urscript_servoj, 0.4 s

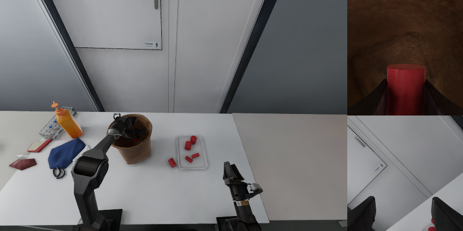R joints 12 11 0 15 -15 32, 204 -282 282, 99 7 14, 15 -70 -70, 61. L joints -11 112 -92 -3 58 -15, 449 213 140, 26 -7 -96, 4 -100 8, 35. Camera -59 -5 897, 68 -2 -73, 0 -100 3
servoj([0.2081, 0.1873, -0.0001, 0.2545, -0.2637, 0.5555]) # right
rq_move(98) # right
servoj([-0.1993, 1.9606, -1.6116, -0.0594, 1.0154, -0.2587]) # left
rq_move(165) # left

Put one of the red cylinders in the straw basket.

servoj([-0.1717, 2.1293, -1.6245, -0.1979, 1.0956, -0.4738]) # left
rq_move(255) # left
